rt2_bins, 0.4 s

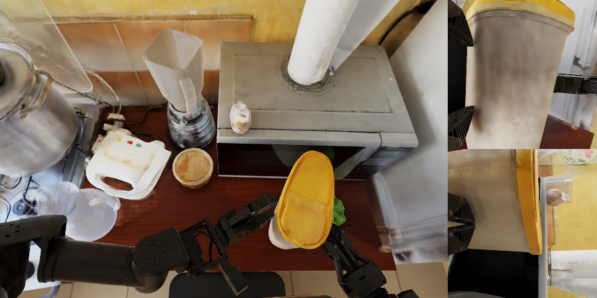R 265 -230 169, 89 44 -10, 44 -90 0, 0. L 316 -126 168, 45 -88 -13, -22 3 -97, 81. Camera 163 17 816, 44 0 -90, -1 -100 0

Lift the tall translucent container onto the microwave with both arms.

0 128 127 137 128 128 129 255 128 127 137 128 128 128 39
